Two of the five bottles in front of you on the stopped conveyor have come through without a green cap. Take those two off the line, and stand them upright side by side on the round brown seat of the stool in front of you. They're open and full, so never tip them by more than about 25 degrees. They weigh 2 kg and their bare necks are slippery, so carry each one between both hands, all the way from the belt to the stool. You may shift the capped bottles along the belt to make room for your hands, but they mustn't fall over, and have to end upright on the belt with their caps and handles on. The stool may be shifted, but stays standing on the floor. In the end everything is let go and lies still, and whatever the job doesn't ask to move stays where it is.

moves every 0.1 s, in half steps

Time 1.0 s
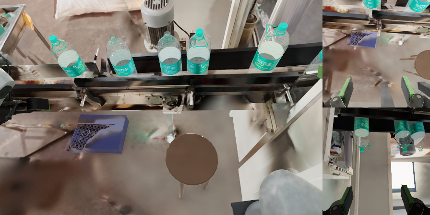C561 R577588314489554583401503486088e520625188 L398626317493588546599503510087e431581172

R493506512498498500500 L502502506500500500460
R486512523498496498500 L505504512500500500460
R456528549496490498500 L510508533500500500460
R426540573494484496500 L516512553500500500460
R397550592492480495500 L520516574500500500460
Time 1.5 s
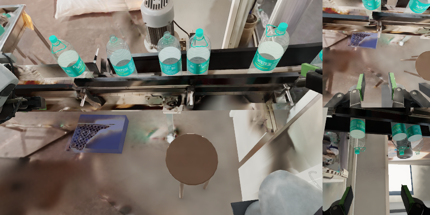C561 R570592320487557581402504481088e520624188 L398627321491588547599504510039e431578174

R378554599492476493500 L526520586500500498460
R366556596492476495500 L529518594498500496468
R361554594492474495500 L529516598498500494482
R359554590492474495500e545418491 L528512600498500494493
R355550587492474497500e544402501 L527512600
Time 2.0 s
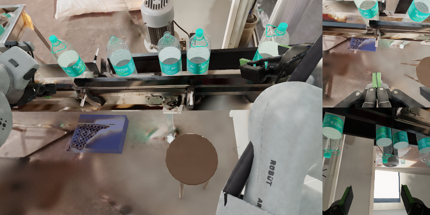C561 R548603335481562576405507470088e523619186 L401632333491588547599505510000e428568186

R347546587492472497500 L527512600499502492500
R341542586492470499500 L529512598499506488500
R343542588490470499500 L529512598497512482500
R345542591490472499500 L527512600496520478500
R345542593492472499500 L523514600496524474500
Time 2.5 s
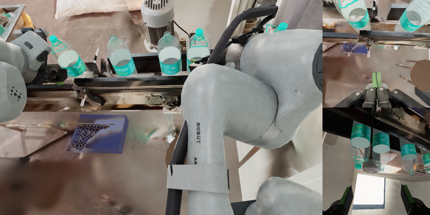C561 R517615350471567568412509453088e526603191 L405636350500589545600498504000e423559205

R344542595492472501500 L518514602498526474500
R348542597494472502500 L518516602498528474500
R350542599494474502500 L520516602500528474500
R350542599494474502500 L522514602500528474500
R348542599494474504500 L523514600498528474500
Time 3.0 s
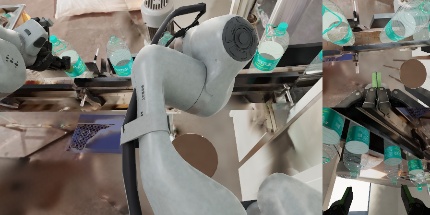C561 R489628363463572559421509439088e520589208 L408640366521588543598482488000e415555225

R346542597496472504500 L523514596498528474500
R346544597496472506500 L523514598498528474500
R350548597498474506500 L521516598500528474500
R352550595498474506500 L521518598500530474500
R371558591500480506500 L521520592502528476500
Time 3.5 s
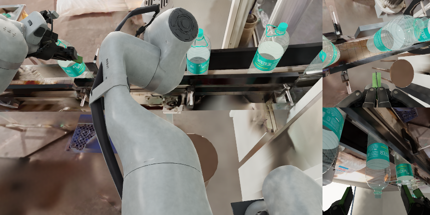C561 R462642378455575548432507427088e512585230 L412645380542583536590466473000e416556246

R387564588502484506500 L521520588502526476500
R431552567502490506500 L519516570504522480500
R466540548504496506500 L514510553503516484500
R490514531504498504500 L505500535503510490500
R497498518506500502500 L502490520503506492500
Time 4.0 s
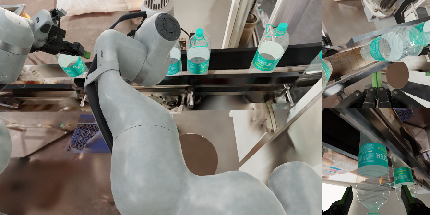C561 R453653387452575544436505423088e507588243 L415651390552579531584459465000e417560262

R493488514506500502500 L501482510504504494500
R491486511506500502500 L500480506504504494500
R493488512506500502500 L500482504504504494500
R495488512506500502500 L500484502502504494500
R497492510 L500486502502502494500
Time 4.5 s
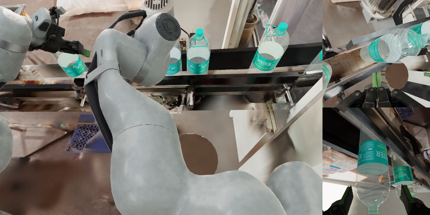C561 R452652387450574545437505423088e507588244 L415649391554578531583458463000e417561262

R499494508 L500492502
R499498508
R502500506
R502500506
R502502504
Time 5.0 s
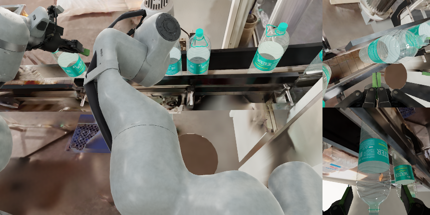C561 R452651388450573546437506423088e506588244 L415648391555577532582457462000e417561262

hold
hold
hold
hold
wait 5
R496512504498502502500 L509508509494502502500
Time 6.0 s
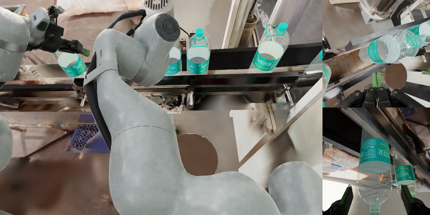C561 R452652388451573547436507423088e505589244 L415648391555577531582456462000e417561264

R493524512 L517516515488504503500
R486550525498506502500 L532534528475506506500
R481572539500510500500 L541550539463508511500
R476582548502510498500 L545560546459508515500
R476582554502512496500 L542564551456508519500
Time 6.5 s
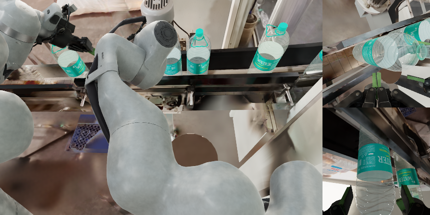C561 R449661392450573547434503425088e503593248 L423653395557581517580451465000e419566273

R474560550504510496500 L532552549467506518500
R470536548504508498500 L523536542477504514500
R465510543504506498500 L520518530485502513500
R461494541504506500500 L519506513491500511500
R463488535 L520498500493498510500
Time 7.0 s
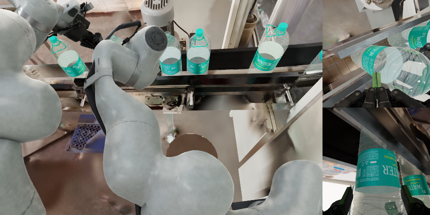C561 R445668398453574548433505426088e498602254 L429659403554584508581451467000e422574285

R467488534 L525498488493498508500
R476490526 L525498484493500508500
R476490522 L525500482494500506500
R478490520 L526500480492502505500
R479490518 L526500478492502505500
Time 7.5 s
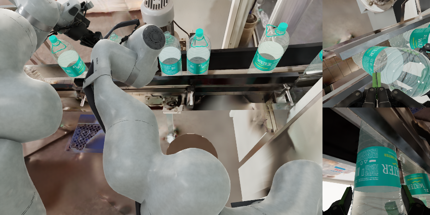C561 R444668400453573549432505427088e498603256 L429659404553584509582452468000e422575285

R479490516 L526500478492502505500
R479490516 L526500478492502505500
R479490516 L526500478492502505500
R479490516 L526500478492502505500
R481488517502502500460 L526500478492502505500
R481488517502502500460 L526500478492500505500
R481488517502502500460 L526500478492500505500
R481486515 L526500478492500505500
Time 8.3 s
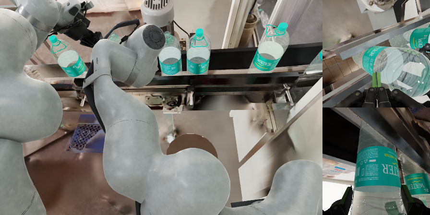C561 R444667401453573549432504427087e498603256 L429659404553585509582452468000e422575285

R481488515 L526500478492502505500
R481488515 L526500478492502505500
R481488515 L526500478492502503500
R481488515 L526500478492502503500
R481488515 L526500478492502503500
R481488515 L526500478492502503500
R456456495506498506490 L548494472490504499500
R430424475509494513490 L571488465486508493500
R425390480511494515490 L571476465486508493500
R421358486515494517490 L569464465486508493500
R421332484515494519490 L569438465488508493500
R423306482515494519490 L569412465488508493500
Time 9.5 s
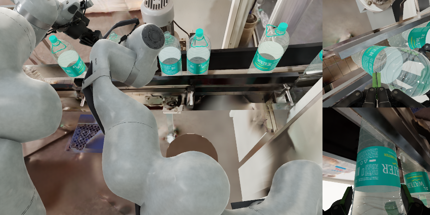C561 R443665400453573550431505428086e498603254 L429656404553584508581452468000e421574285

R423276478515492517490 L569382461488506493500
R426250474515492517490 L569356457490506493500
R428232470515490517490 L570336455490504493500
R426224468513490519490 L568326453492504495500
R428224466512490521490 L568326453492504495500
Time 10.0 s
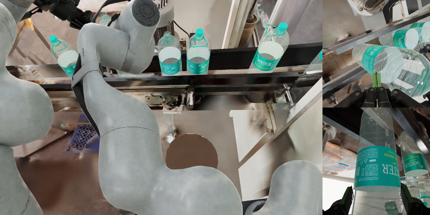C561 R444642399455573552430508429086e499599250 L429633402554584507581451468000e420572281

R429230463510488521490 L566332453492504495500
R428252448510488521490 L565352437490506495500
R427272434510488521490 L562372424490506495500
R423304406510490521490 L558404396490504495500
R421328382510490521490 L554430372490504495500
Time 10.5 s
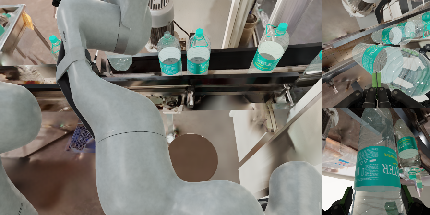C561 R442619392455572552430508429086e503593244 L427610395553584506581452467000e418568275

R421356354510490521490 L552458343490504495500
R422378334510490521490 L553478324490502493500
R429396324511490519490 L560498314492502493500
R437406327511490519490 L564508314496502494500
R451426346511488517490 L581530334498500494500
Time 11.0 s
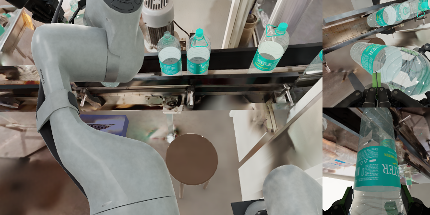C561 R438614369453572550431505428086e508591226 L423605373553585503581450469000e416558256

R466444365513488515490e551506388 L592548350500498496500
R484472392513486515490e549504405 L612576378500494496500
R499494414513482515490 L626596397500490498500
R507512432513478517490 L637614412496486498500
R512522443513474517490 L642622421494484500500
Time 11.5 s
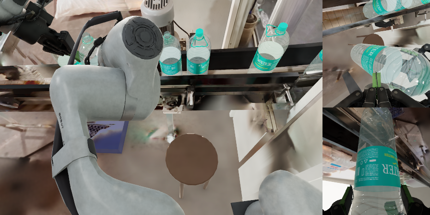C561 R446628351451574546435504424086e515594209 L431620354554584505582449474000e415554234

R510528449513474517490 L644626425490484501500
R508528450513474519490 L642624427488484501500
R502528452511474519490 L640622428486482499500
R498526452510474521490 L638618430484482497500
R495528454508472521490 L636616432484482497500
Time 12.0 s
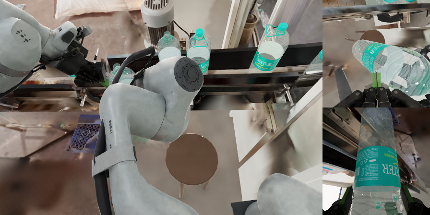C561 R461652345448575540443504418086e519595203 L445644346551586503585449487000e417554229

R492530453508472523490 L633614434482482497500
R490534453506472523490e536460497 L634614432482482497500
R488540453502472522490e530458506 L634614430482482497500
R493542457502472522490 L640614432484484497500
R497544462500472522490 L643610437486486497500
